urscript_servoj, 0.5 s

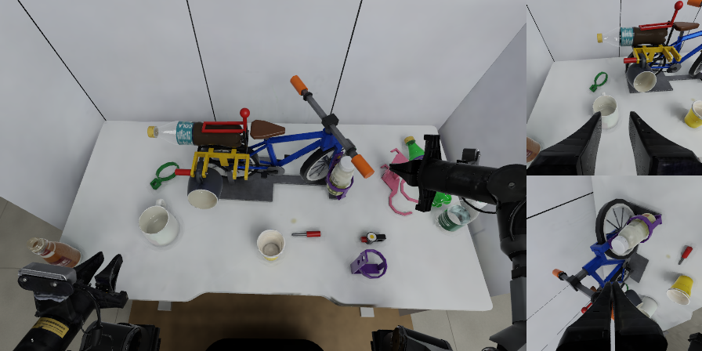R joints -15 74 -66 42 62 51, 330 -272 307, 58 45 -68, -76 -1 -65, 0. L joints -8 9 -34 0 57 0, 128 293 293, 87 -11 -48, -12 -99 0, 29. Camera 1 -6 850, 49 2 -87, 3 -100 -1
servoj([-0.2679, 1.2904, -1.1531, 0.7363, 1.0763, 0.8873]) # right
rq_move(255) # right
servoj([-0.1311, 0.1567, -0.5978, 0.0084, 0.9969, -0.0027]) # left
rq_move(180) # left

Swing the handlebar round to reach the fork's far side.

servoj([-0.1279, 1.2359, -1.2480, 0.5893, 1.0570, 0.7959]) # right
rq_move(179) # left
